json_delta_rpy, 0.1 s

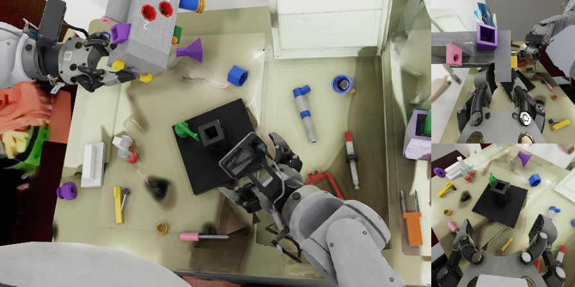R 333 -54 79, 57 68 -46, 75 -66 -4, 121. L 448 125 219, -5 -100 -7, -100 5 -4, 26. Camera 105 -205 847, 31 25 -92, 11 -97 -23

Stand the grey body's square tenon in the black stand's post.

{"left": {"position": {"x": -2.6, "y": -5.8, "z": 2.7}, "rotation": {"roll": -2.1, "pitch": 3.0, "yaw": 1.1}, "grip": 0.00}}
